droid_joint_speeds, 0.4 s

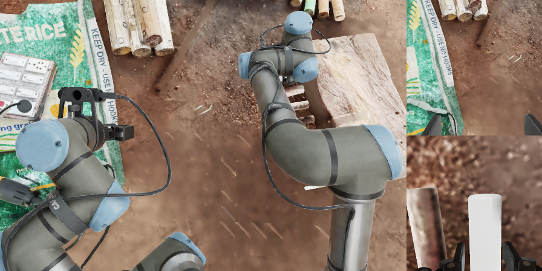R joints -81 -135 -75 -62 88 -95, 749 -231 24, 0 -1 -100, 97 23 0, 45. L joints -46 -54 -111 -86 71 41, 374 250 423, 46 -3 -88, -2 -100 3, 87. Camera 72 -4 1212, 35 4 -94, 5 -100 -2

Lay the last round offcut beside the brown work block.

[0.05, 0.35, 0.01, -0.36, -0.02, 0.05, 0.26, 0.00, 0.00, 0.00, 0.00, 0.00, 0.00, 0.00]
